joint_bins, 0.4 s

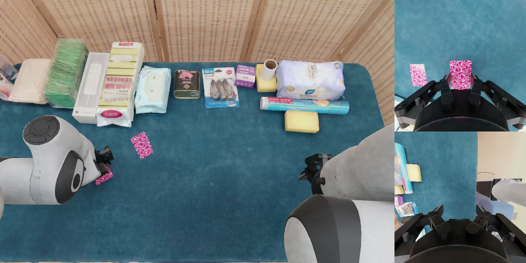R joints 1 -40 -1 -153 1 111 45, 327 -247 316, -2 2 -100, -100 1 3, 85. L joints 6 11 0 -150 4 161 103, 435 292 58, 1 2 -100, -56 83 1, 53. Camera 252 -32 860, 37 2 -93, 4 -100 -1

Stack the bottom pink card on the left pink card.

128 128 128 128 128 128 128 255 132 136 128 132 128 132 132 37
